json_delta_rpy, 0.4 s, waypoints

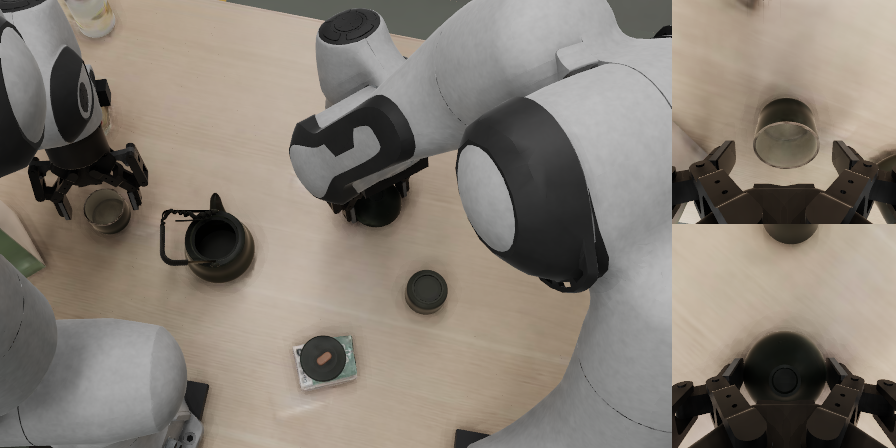R 355 -14 13, -22 -17 -96, -63 78 0, 73. L 269 358 45, -36 -11 -93, 33 -94 -1, 85. Camera -57 -27 1050, 33 6 -94, 17 -99 0

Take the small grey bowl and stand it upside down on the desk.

{"right": {"position": {"x": 1.8, "y": -1.1, "z": -1.7}, "rotation": {"roll": 0.0, "pitch": -0.4, "yaw": 0.0}, "grip": 1.00}, "left": {"position": {"x": 2.6, "y": -1.0, "z": -11.4}, "rotation": {"roll": -0.9, "pitch": 0.8, "yaw": 0.0}, "grip": 0.53}}
